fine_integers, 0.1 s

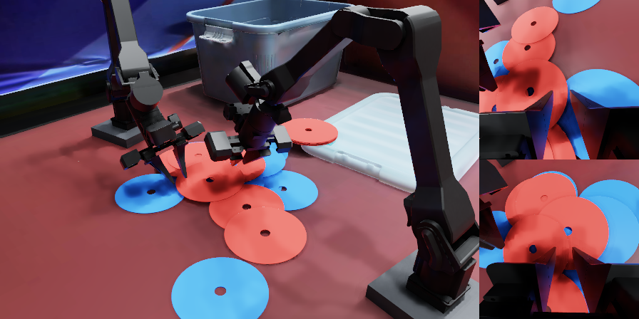R 45 32 51, 8 50 -86, 94 -33 -11, 26. L -82 94 39, 3 -60 -80, -94 26 -22, 26. Camera -516 -527 499, 62 62 -49, 71 -71 0
4499,3237,5075,-22292,-15368,-5054,2576,-8181,9401,3921,15611,-21976,7504,2588

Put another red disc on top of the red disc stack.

4535,3154,4611,-22299,-15335,-5007,2568,-8156,9406,3518,15655,-21916,7470,2551
